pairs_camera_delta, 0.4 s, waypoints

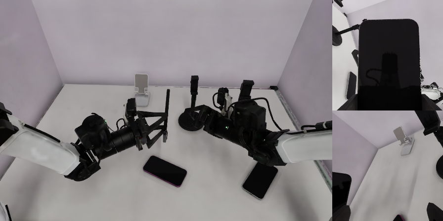R 96 18 697, -66 -30 69, 62 30 72, 93. L -10 35 621, 90 -36 23, 2 -50 -86, 72. Camera 676, 1 -75 -67

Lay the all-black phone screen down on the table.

R: position x=-35 y=+4 z=-70 rotation rx=-9.3 ry=-36.2 rz=+9.0 grip=+1 | L: position x=+0 y=+0 z=+0 rotation rx=-0.5 ry=+0.1 rz=+0.2 grip=-22
